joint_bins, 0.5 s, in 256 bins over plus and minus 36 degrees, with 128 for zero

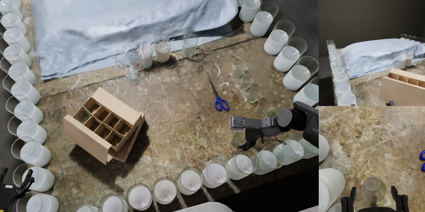R joints 28 94 -57 -109 35 22 44, 311 -342 82, 14 32 -94, 92 -40 0, 70. L joints 31 27 -56 -117 -31 30 -58, 363 427 294, 90 -36 -26, -37 -93 0, 70. Camera 119 56 1093, 38 -11 -92, -29 -96 0

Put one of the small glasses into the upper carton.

127 126 127 130 127 127 126 255 128 128 128 128 128 128 128 255
